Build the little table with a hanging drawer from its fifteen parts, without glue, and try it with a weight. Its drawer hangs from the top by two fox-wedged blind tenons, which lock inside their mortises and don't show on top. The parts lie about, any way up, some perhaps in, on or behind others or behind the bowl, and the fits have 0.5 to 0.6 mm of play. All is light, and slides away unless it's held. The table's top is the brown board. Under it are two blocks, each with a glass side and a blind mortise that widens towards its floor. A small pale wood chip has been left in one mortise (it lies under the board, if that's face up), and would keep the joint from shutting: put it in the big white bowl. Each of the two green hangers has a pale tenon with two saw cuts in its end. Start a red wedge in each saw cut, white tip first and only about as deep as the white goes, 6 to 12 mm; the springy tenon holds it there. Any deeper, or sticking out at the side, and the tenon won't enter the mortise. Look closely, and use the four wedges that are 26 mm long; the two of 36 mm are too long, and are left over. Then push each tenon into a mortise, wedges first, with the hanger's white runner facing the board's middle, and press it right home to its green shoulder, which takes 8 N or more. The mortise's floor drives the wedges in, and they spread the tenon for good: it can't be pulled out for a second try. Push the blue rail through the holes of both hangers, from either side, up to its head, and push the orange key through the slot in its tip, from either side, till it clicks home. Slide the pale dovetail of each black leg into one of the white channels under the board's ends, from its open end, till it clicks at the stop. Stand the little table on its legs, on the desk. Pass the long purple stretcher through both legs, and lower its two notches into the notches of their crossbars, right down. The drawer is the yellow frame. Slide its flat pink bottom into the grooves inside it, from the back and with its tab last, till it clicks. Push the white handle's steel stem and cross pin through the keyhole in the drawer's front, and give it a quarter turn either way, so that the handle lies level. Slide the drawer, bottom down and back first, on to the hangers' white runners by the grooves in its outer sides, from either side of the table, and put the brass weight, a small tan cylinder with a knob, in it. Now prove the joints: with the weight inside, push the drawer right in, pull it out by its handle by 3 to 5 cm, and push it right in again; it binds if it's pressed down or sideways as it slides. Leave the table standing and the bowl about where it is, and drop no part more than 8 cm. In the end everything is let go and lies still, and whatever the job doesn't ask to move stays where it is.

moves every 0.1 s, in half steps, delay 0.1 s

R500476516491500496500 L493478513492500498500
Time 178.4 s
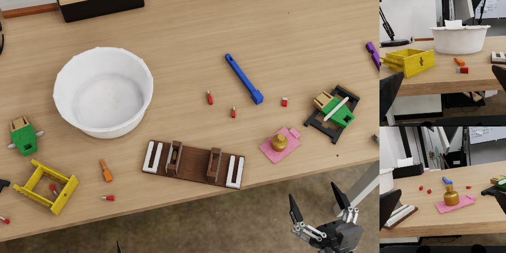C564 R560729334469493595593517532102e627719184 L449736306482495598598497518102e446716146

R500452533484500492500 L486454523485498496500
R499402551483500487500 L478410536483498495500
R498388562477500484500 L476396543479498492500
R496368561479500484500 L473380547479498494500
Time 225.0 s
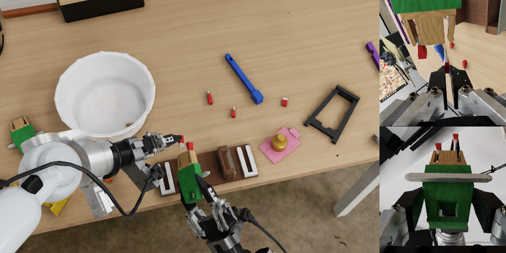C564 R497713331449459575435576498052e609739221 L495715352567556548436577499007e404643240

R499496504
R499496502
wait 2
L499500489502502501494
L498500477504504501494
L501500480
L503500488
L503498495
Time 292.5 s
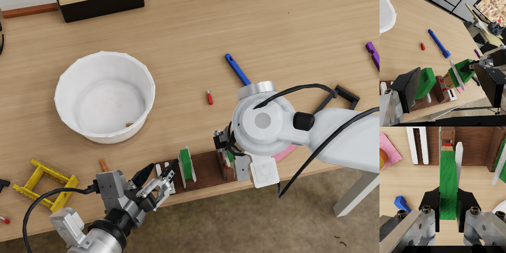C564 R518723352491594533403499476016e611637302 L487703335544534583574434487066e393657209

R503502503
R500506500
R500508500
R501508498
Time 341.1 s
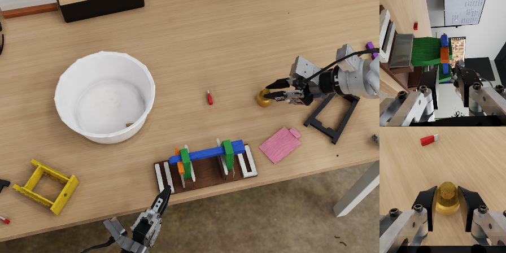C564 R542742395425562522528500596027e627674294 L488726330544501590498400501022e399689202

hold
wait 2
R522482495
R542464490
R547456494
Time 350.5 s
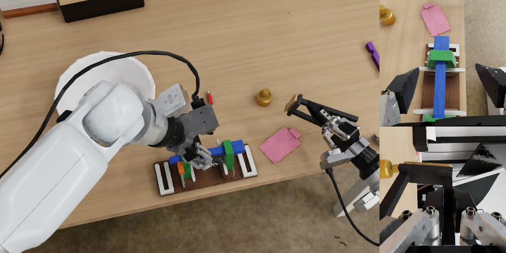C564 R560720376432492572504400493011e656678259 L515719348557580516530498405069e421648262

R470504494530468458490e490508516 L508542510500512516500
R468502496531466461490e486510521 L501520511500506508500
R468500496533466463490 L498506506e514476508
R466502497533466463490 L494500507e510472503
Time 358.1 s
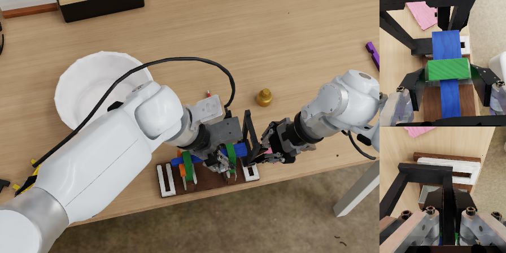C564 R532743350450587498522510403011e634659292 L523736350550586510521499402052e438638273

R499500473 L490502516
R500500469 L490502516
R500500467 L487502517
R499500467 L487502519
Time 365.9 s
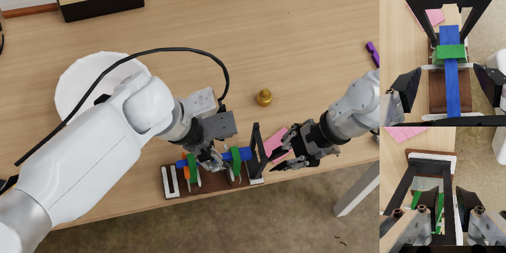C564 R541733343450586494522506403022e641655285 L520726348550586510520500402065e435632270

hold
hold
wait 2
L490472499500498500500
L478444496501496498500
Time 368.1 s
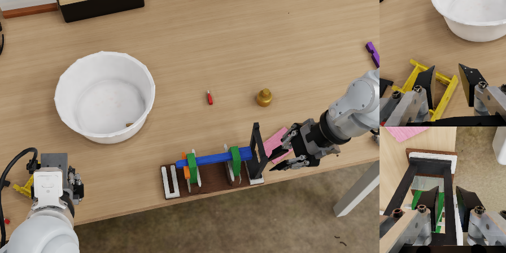C564 R541733343450586494522506403022e641655285 L431721339478569569598514517030e396639217

L386530478509444498500e495538505
L383528481510442501500e497540512
L385536480511442499500
L387540483511444499500
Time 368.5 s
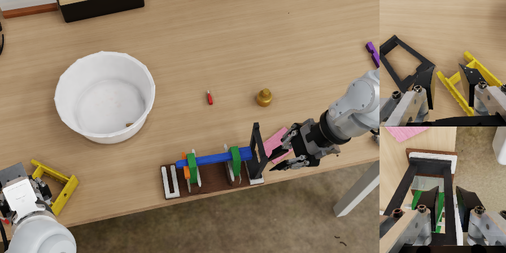C564 R541733343450586494522506403022e641655285 L407726334452564560582510556030e395645219

L385546482510446501500
L389548483510448501500
L405546485508454500500
L416540488506460500500e510534532
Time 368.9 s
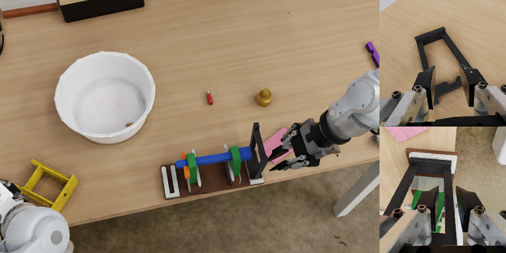C564 R541733343450586494522506403022e641655285 L385735331432560543556503583030e397650226

L437530489504470499500e508528523
L451524491504476501500
L474512495502488501500
L490506497
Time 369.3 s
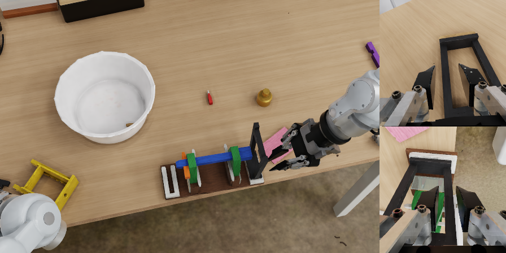C564 R541733343450586494522506403022e641655285 L374740329425559531538500592030e398654230

L496500499
hold
hold
L496502499
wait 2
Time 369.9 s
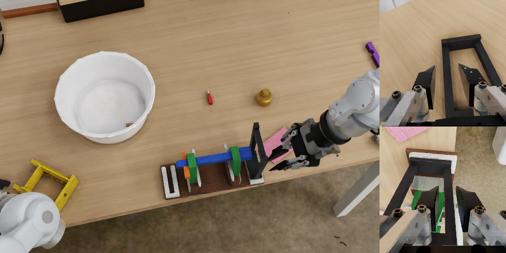C564 R541733343450586494522506403022e641655285 L373740329425559530538500593030e399655231

L481516508
L463530515
L455532513
L460528512
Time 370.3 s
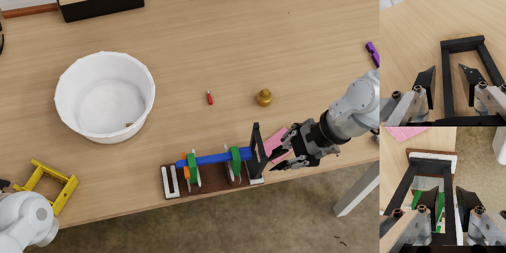C564 R541733343450586494522506403022e641655285 L368744331425559531538500593030e399656232

L475518510
L484512504
L495506505
L498504501
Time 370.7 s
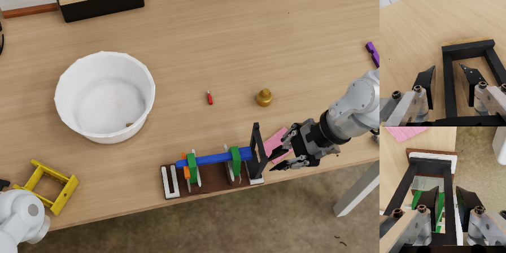C564 R541733343450586494522506403022e641655285 L364747332425559530537500593030e400658233

L501500502500502500470
L501500502500500500470
L500500500500500500482
L500500500500500500490
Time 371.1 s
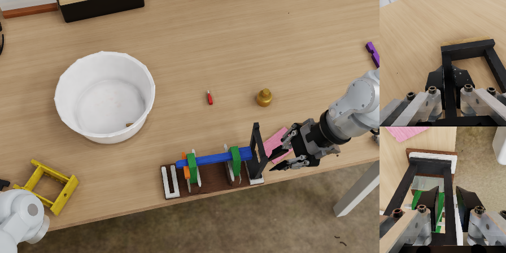C564 R541733343450586494522506403022e641655285 L363748332425559530538500593011e400658233

L500500500500500500490
L500500500500500500490
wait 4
R504502491490508508515 L499468502499502502490
R508504479477516517515 L499438504501504504490
R516516471464524526511 L498430531501522519490
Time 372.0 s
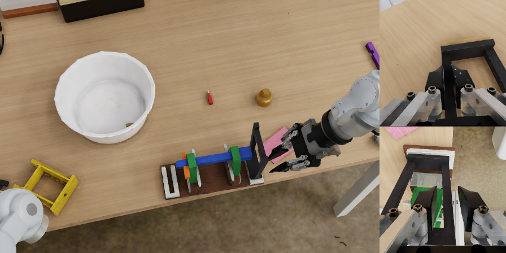C564 R540732342446584492519502402030e643656284 L363744332425558531538501592011e399657232

R517522465457528530500 L502444548500538531490
R523524467455528529500 L507464545499542535490
R519522466454528531500 L507466543499542537490
R521524466454530531500 L515468539499542537490e493504480
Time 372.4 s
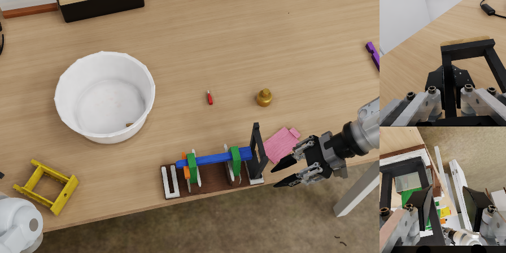C564 R542733335426565481503475403037e648662278 L364732343424540551560511579011e398654229

R522526462455528529500 L520468534498542539490e492506475
R518526463455528529500 L526474526498542539490
R516524465453528531500 L531476523498542539490
R511526468453526531500 L533474517498540539490
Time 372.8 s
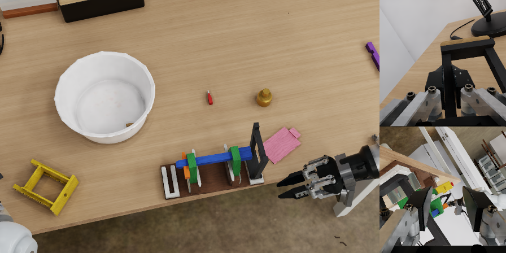C564 R544734328409538482494445417037e652667271 L369724351436519574576532557011e397654225

R505526472453526531500 L537474516500540539490
R494526478453526531500 L543476511499540541490
R486526482453526531500 L544478507499538543490
R474522487453524531500 L545478503503536544490e494504482
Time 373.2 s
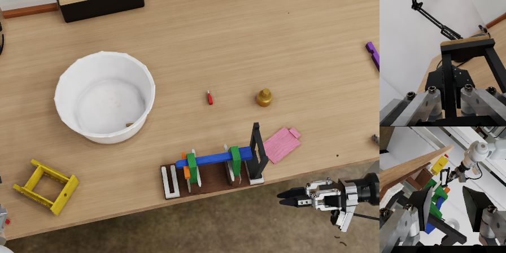C564 R543735325401509493496420440037e653673268 L379717355459503591576556533011e396652222

R470520490453522531500 L549480503503536544490e496506484
R463518490454522533500e488558491 L550486499503534544490
R461518490452522533500e487562486 L554482500504534547490
R460516494452524535500 L558482499506534547490
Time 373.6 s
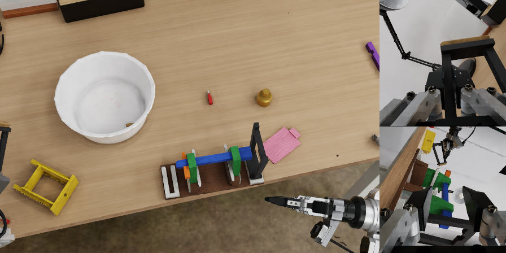C564 R537736326402486513510405469037e650683267 L392713355487491599559579515011e395652220

R458514493454524533500 L561480497509534546490
R457514491454522533500 L563482496511536546490
R457512491453522535500 L564482494511534546490e501502502
R456512493453522535500 L564482492513534545490e499500502
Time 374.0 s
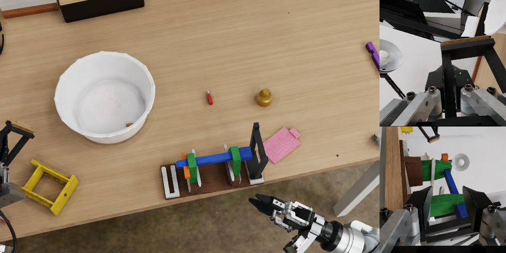C564 R530737328412470538531405497037e647693266 L408710354519485597532595508011e396651222

R457512491453522535500 L562478492515534543490
R458510493453524535500 L565480490515534545490
R456510493453522535500 L567478489517534546490
R456508493453522535500e465566468 L567478489519534544490
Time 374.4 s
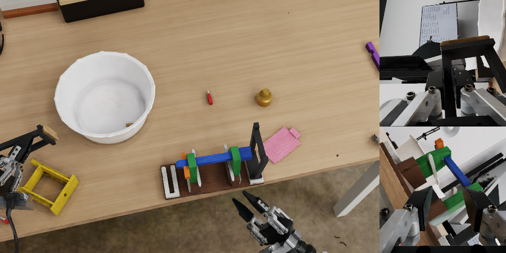C564 R522738330430467564556419519037e640705263 L424707351549487586501599514011e396650224

R458508493453524535500e460568463 L567482489519534544490
R460508494453524537500 L568486487521532547490e507484514
R460508494455524536500 L568488487523532547490e505484512
R460508496455524536500 L568490487525534546490
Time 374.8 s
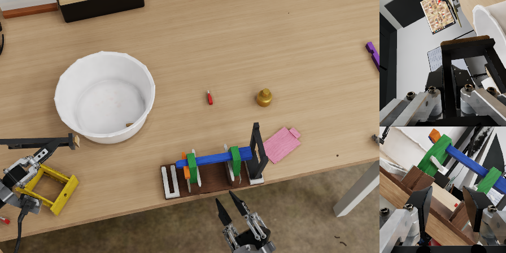C564 R515740331451477584578444530037e631718258 L439706346572498569473591531011e398646228

R460506496453524537500 L570492487527534546490
R459506498455524536500e427566448 L567502489527532546490
R461504498458524534500e419566439 L568506487529534545490
R469510498461522531500 L571514488529534545490
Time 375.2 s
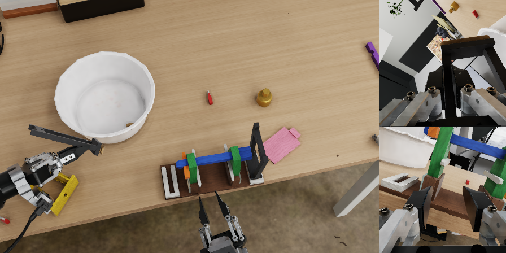C564 R507742332471496596593475527037e617730251 L453707343585514551455569556011e401641234

R474506497466520528500 L570518492531534546490e518476525
R480508497474514520500 L569522496531536546490e521478530
R485504496479510515500e454524457 L570520502532536544490
R495508497488506507500e474518458 L570532508530536543490
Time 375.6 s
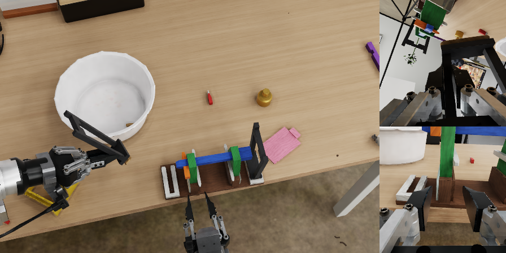C564 R502742333482513597598497519037e604738244 L466713342587535534454537581011e406635240

R499508496495502503500 L567544512528536545490
R503510497 L562556523523532545490
R502508494 L560560532521530547490
R502508494 L550562538516524541490
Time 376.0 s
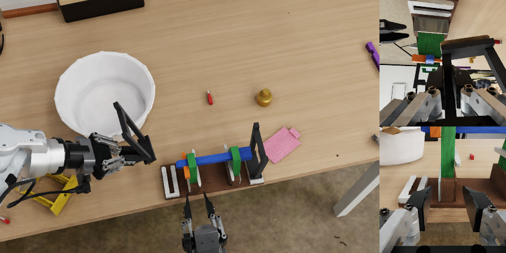C564 R501742333483516597599500517037e601740240 L479723345578558522469507595011e416629252

R501510496e497504481 L541558542513518537490
R501506498e495504480 L526548534509512529490
R501506498 L522538525505508522490e537504533
L509520515503504511490e515508514
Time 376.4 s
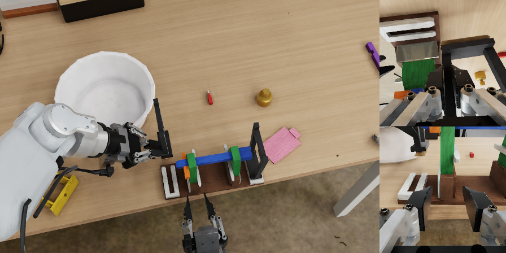C564 R502743332483516597599499517037e601740238 L487734353564574518481492598011e429627263

L505504505
L497500503
hold
hold
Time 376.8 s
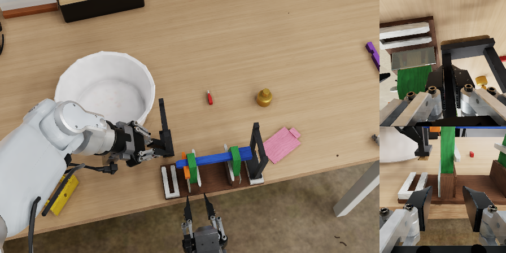C564 R502743332483516597599500517037e601740238 L487736354563576518483491598011e430627265

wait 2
R496504522 L498506501
R493510544 L498514501
R492506554 L496520501
R493498552 L496522501498500499490
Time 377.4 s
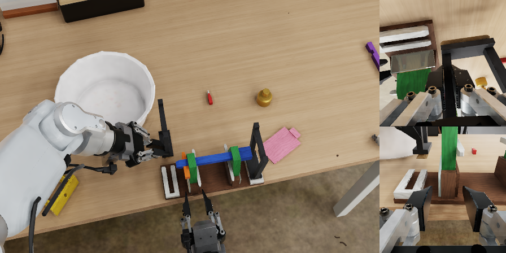C564 R501746337483518597598499517037e600740239 L487737354563576518483491598011e430629265

R495496536 L496520501
R498492524 L498518501
R496492515 L499512502
R497490512 L500510500
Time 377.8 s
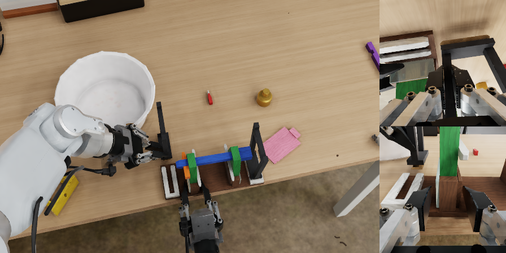C564 R500747342483517597599499517037e598740242 L486741354563576518482491598011e430631266

R498492508501500502462e503494521 L500506500
R498492508501500502462e503494521
R500490508502500499475
R501490504502500501476
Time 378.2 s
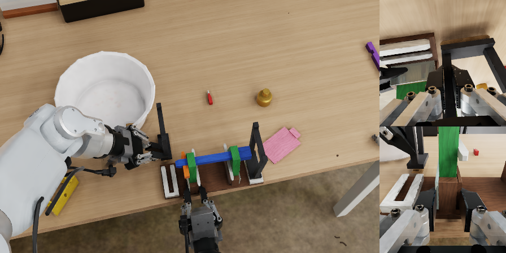C564 R500747343483517597599500517024e598740244 L486742354563576518482492598011e430632266

R501492504502500501476
R501494502502500501476
R500496500
hold
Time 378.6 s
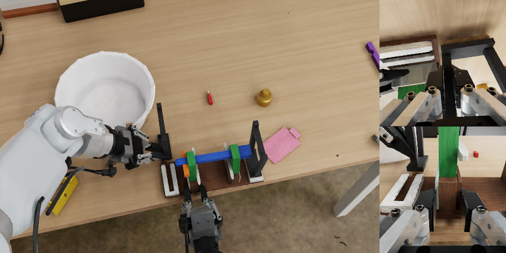C564 R500746343483517597599499517024e598739245 L486742354563576518483492598011e430632266

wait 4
L500496500
L500492500502500501490
L501492496
L500496492
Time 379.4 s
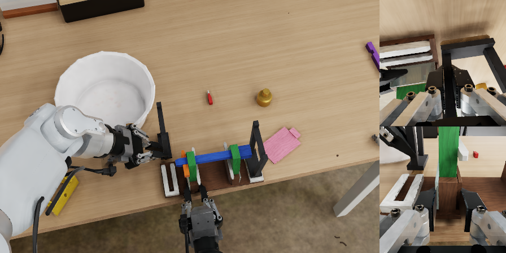C564 R500746343483516597599499517024e598739245 L486741355563576518482491598011e430631266

L502500486
L502500484
L505500483
L503500482
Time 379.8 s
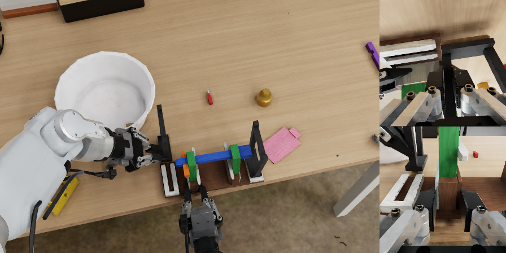C564 R500746343483516597599499517024e598739245 L486741353563576519482490598011e429630265

L503500482
L502500484
L503498490
L502498494
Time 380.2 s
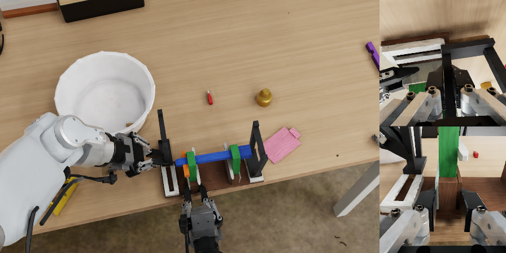C564 R500746343483517597599499517024e598739245 L487741350563576519482491598011e428629264

hold
hold
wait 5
L502500486
L505500472
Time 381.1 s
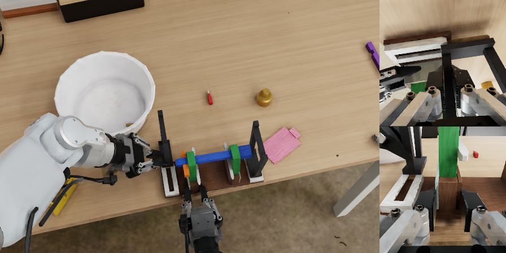C564 R500746343483516597599499517024e598739245 L487741350563576519482490598011e428628263

L508502461
L508502463
L508502463496500499490
L507500465
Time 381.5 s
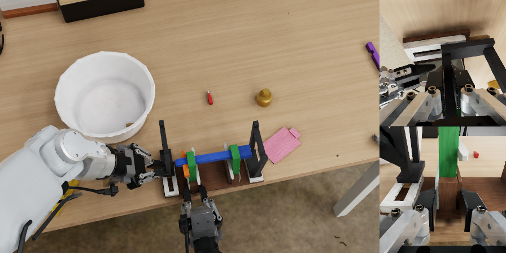C564 R499746343483516597599500517024e598739245 L488741343563576518482491598011e426625260

L506500479
L503500482
L503502482
L503502480
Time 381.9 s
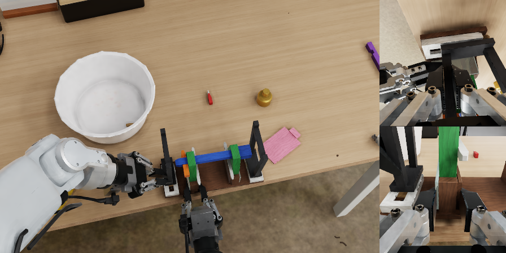C564 R500746343483517597599499517024e598739245 L489741338563576518482492598011e425624258

L503500488
L504502486
L505502483
L504504478
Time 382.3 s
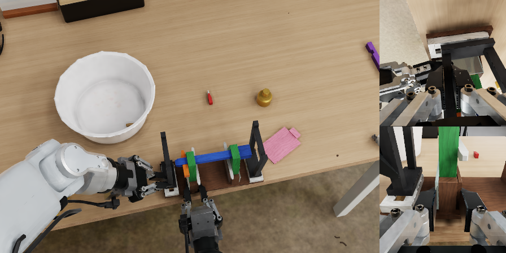C564 R500746343483516597599499517024e598739245 L489741336563576518482491598011e424623257

L503504482
L503502488
L503502488
L503504488
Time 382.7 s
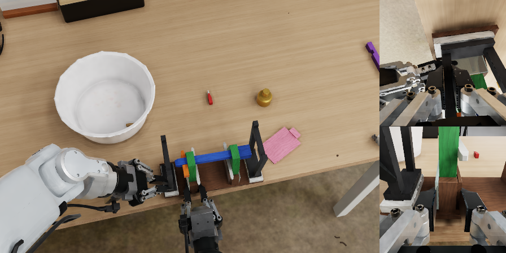C564 R499746343483516597598499517024e598739245 L489741335563576519481491598011e423622256

L503504488
L505504489
L503504488
L503504490
L504504491
L504504491
L503504490
L503504490
L504504491
L504504491
L502502494
L500500500500500500490
L500500500500500500514
L501500498500500500512
L500500500500500500510
R494498498
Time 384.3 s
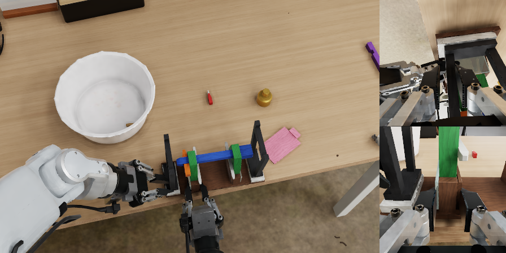C564 R500746343484516597599499516024e598739245 L489741335563576519482491598021e423622256

R494498498
R494498498
R496498499
L480476497
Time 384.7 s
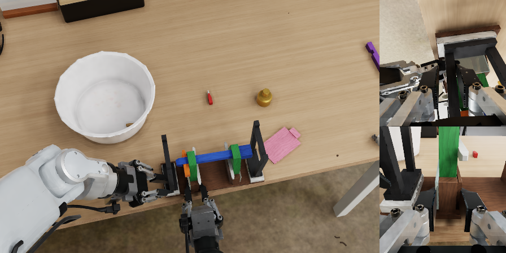C564 R500746343484517597599499517024e598739245 L489741335563576519482491598022e423621255

L461454490
L459450491
L468460489
L484480492
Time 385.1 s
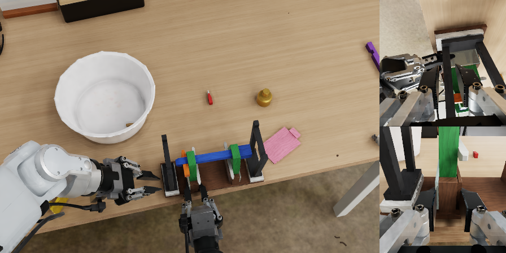C564 R500746343483517597599499517024e598739245 L482733333563576519481491598022e420618250

L495494497
L503502497
L501502496
hold
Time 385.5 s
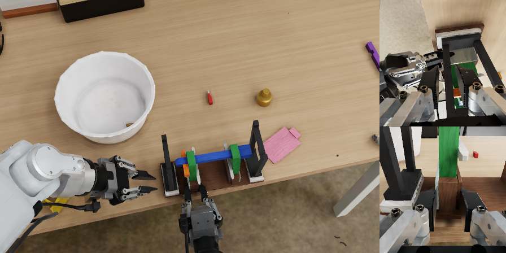C564 R500746343483517597599499517024e598739245 L481731333563576519481491598022e419617248

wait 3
R500468500 L483500495
R500436500 L463500490
R517422513511494482490 L451500491
R535432524518486463490 L448498494
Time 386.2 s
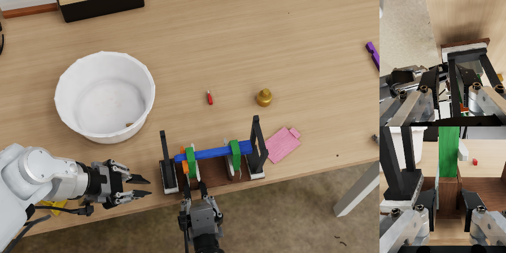C564 R500739343482516597598496518024e600738247 L477732330563576518482491598022e417617247

R550454532525484451490 L457498497
R547460533528482447490 L467498500
R547470533527482445490 L483498502
R549466534529482446490 L493498504
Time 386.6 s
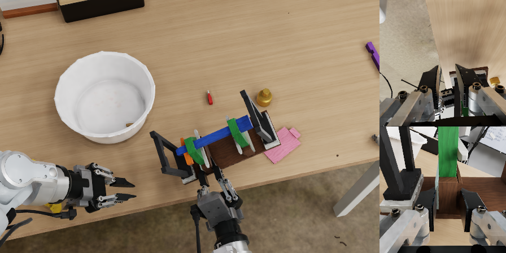C564 R508730349474508596587458527024e615729257 L470732329563576518482491598022e415618244

R546466531529484446490 L497498503
R544466528529486444490 L497498503
R539466525529488444490
R539466525531490444490
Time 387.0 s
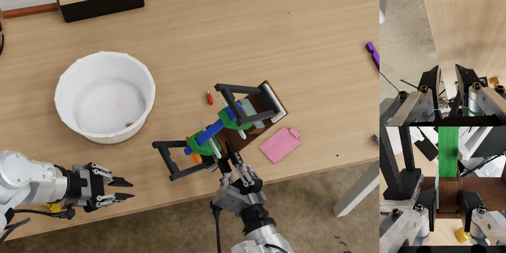C564 R516724355464501593558422524024e631713267 L469732329563576519482491598022e415618244

R534466521532490442490
R532466521532492442490
R526464517532494442490
R525466517534496443490
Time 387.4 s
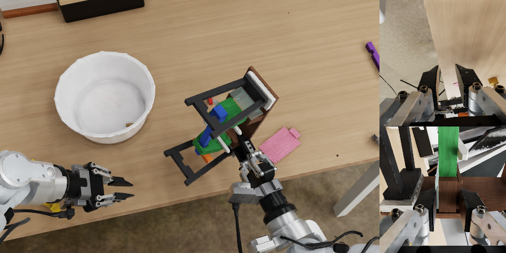C564 R521718358456497590518402506024e640698271 L469732329563576519482491598022e415618244

R531474516533504445490e519538437
R531484514531506444490e516514463
R520480509531504446490
R513478506533504445490
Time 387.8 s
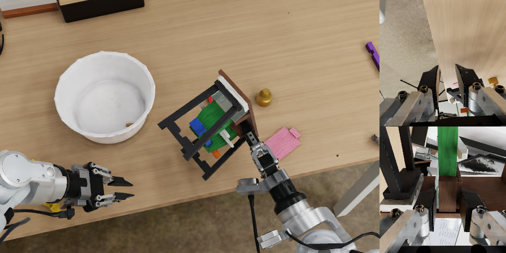C564 R524712361454495588475405481024e643701264 L469732329563576519481491598022e415618244

R502470507535504445490e504486509
R497472505535504447490e498496506
R495478505537506448490
R491482502539506448490
